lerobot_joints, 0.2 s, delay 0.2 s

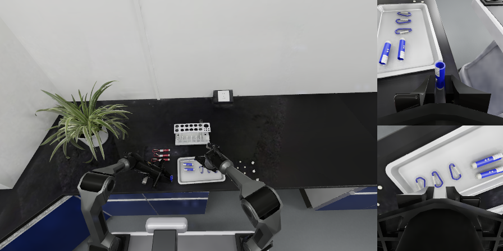R joints 28 103 -69 -7 49 53, 345 -142 85, 26 1 -97, 35 93 11, 18. L joints -11 117 -62 -60 62 -52, 296 71 44, -17 -75 -64, -98 17 7, 12. Camera -56 -58 921, 63 2 -77, 0 -100 -3
{"right_j1.pos": 27.8, "right_j2.pos": 102.7, "right_j3.pos": -68.8, "right_j4.pos": -6.8, "right_j5.pos": 48.7, "right_j6.pos": 52.6, "right_grip.pos": 20, "left_j1.pos": -10.6, "left_j2.pos": 117.4, "left_j3.pos": -61.7, "left_j4.pos": -60.4, "left_j5.pos": 62.1, "left_j6.pos": -51.9, "left_grip.pos": 14}

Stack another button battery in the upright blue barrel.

{"right_j1.pos": 20.6, "right_j2.pos": 98.7, "right_j3.pos": -57.0, "right_j4.pos": -14.7, "right_j5.pos": 41.3, "right_j6.pos": 62.9, "right_grip.pos": 22, "left_j1.pos": -10.6, "left_j2.pos": 117.4, "left_j3.pos": -61.7, "left_j4.pos": -60.4, "left_j5.pos": 62.1, "left_j6.pos": -51.9, "left_grip.pos": 0}
